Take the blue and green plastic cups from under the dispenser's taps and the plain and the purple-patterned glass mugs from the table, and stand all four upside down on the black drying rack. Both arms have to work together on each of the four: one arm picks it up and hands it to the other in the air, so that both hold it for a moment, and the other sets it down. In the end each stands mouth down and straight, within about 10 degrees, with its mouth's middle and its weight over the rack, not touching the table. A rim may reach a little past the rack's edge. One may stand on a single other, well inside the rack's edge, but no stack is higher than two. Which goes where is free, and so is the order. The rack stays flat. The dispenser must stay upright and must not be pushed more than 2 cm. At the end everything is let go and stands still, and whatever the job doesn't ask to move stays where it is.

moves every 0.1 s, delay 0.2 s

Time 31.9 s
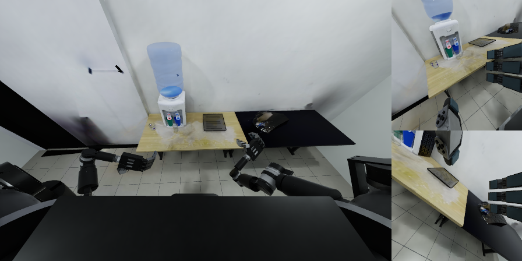C548 R604687390469565569405483474105e587637289 L399694350476551583594491533104e382645269 E500548

R501514504 L499513498499499498500e492518497
R501514503501501501500 L499513498e491517497
R501514504 L499513499500500498500
R501513504 L499512498
R501513503501501500500 L499511498499499498500
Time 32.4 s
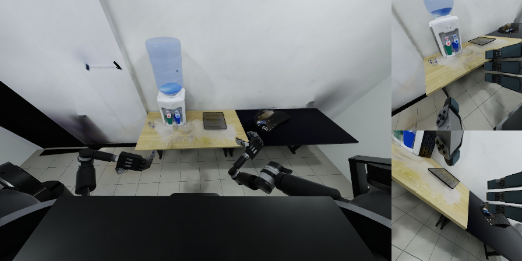C549 R598684389469563571405481475099e580635288 L394691349478553582594490532099e374644269 E500548

R502510502 L499509499
R503510502 L499508500
R503509503501501500500 L499508500
R503509503 L499508499499499499500
R503508502 L499507499e492509497
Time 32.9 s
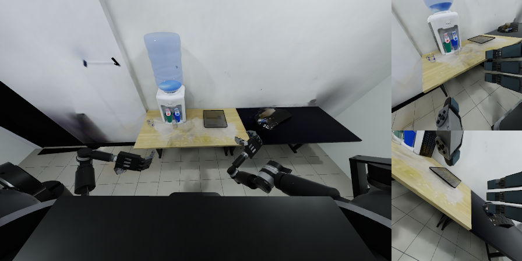C549 R599683391467562571405481474099e582635289 L397690347478554581594489533099e377644268 E500548

R503507502501500500500 L500506500e491507495
R504507501 L499505500500499498500
R504507501 L499505500
R504505502 L499504500
R504506502 L499504500
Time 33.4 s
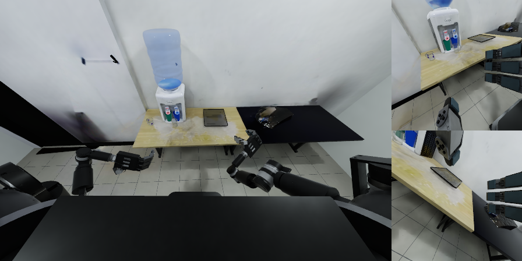C548 R595680397466561572406481472099e579634294 L394688351479556580593488533099e372643273 E500548

R504504501501501500500 L500503500
R504505501 L500503500
R505504501 L499502500
R505504501 L499503501500500499500e494502499
R504503501 Le493503499
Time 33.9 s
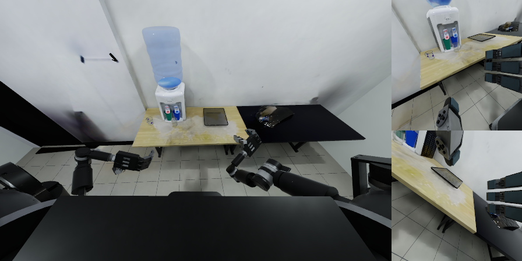C549 R599681393466560572406480472099e583634290 L399688346479556580593488533099e377644268 E500548

R505503501 L499501501
R505503500 L499502501
R505502500 L499501500
R505503501 L500501500
R505503501501502500500 L500501501500499499500
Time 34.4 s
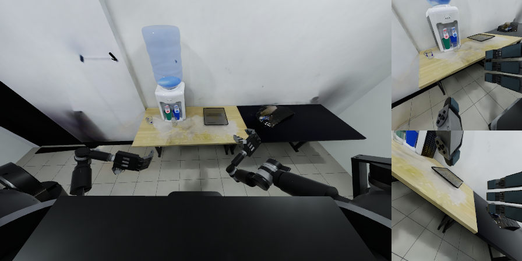C549 R596685393465560572406480472099e581638291 L398692346480557580594487533099e374648267 E500548

R505504500 L499502501
R505503501 L499501500
R505503501 L499502501
R505502501 L500501501
R505503500 L500500500
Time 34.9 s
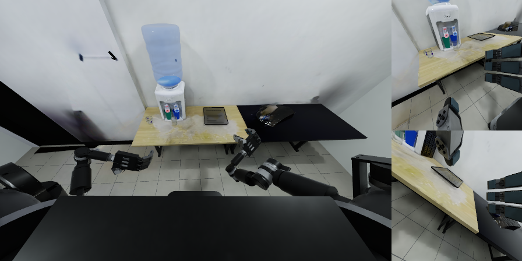C548 R594679395466559573406480473099e578633293 L395687348480557579594487533099e371643270 E500548

R505503500 L500500501e495500498
R505501500 L499499501e494499498
R505500500
R506501500
R506501500
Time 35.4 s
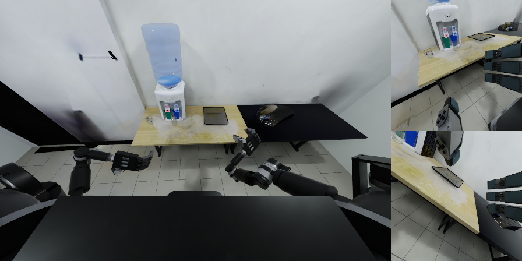C548 R594679395466559573406480472099e578632293 L395686347480557579593487533099e370643269 E500548

R504500500
hold
hold
hold
hold
